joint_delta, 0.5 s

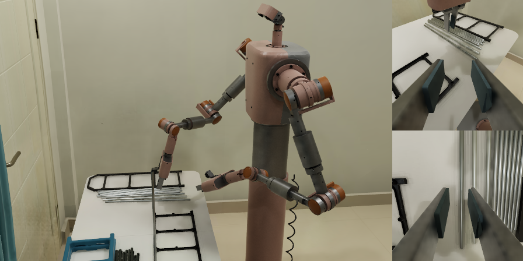R joints 134 -90 -136 -63 20 85 43, 495 -128 90, 26 -2 -96, -5 -100 0, 21. L joints -70 -75 152 -110 35 31 -29, 312 35 158, 57 -65 -51, -75 -66 0, 30. Camera 523 1774 1061, -10 -93 -34, -99 11 0

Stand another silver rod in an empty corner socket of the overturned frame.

R491496485574502419491501 L500500500500500500499501
